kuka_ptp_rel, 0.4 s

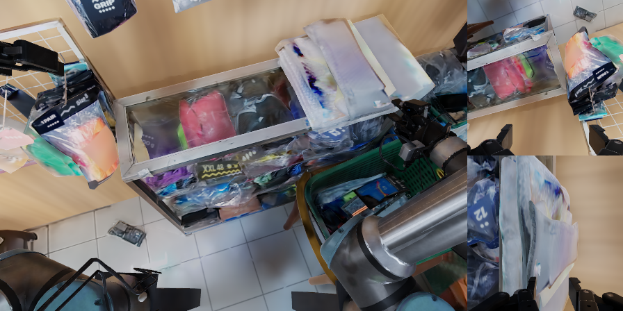R joints 34 -58 147 -214 -26 39, 524 -413 106, 89 29 -36, 34 11 93, 42. L joints 71 -126 112 -103 -83 -16, 376 357 425, 48 -2 -88, 2 100 -2, 88. Camera 55 -3 776, 43 5 -90, 4 -100 -4

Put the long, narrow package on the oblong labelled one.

R: PTP_REL {A1 -1.72, A2 -21.25, A3 -6.52, A4 37.45, A5 -6.27, A6 -9.11}
R: GRIP(77.6)
